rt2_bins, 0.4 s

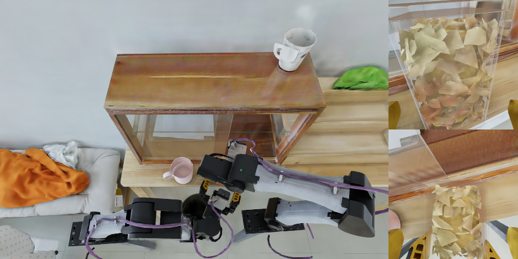R 160 -158 137, 51 -7 -86, -29 -95 -9, 89. L 126 -142 37, 89 -45 -6, -45 -89 -6, 92. Camera -107 -43 889, 49 -1 -87, -6 -100 -3

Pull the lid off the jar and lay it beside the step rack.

0 129 129 119 117 133 127 13 149 119 127 121 129 139 0
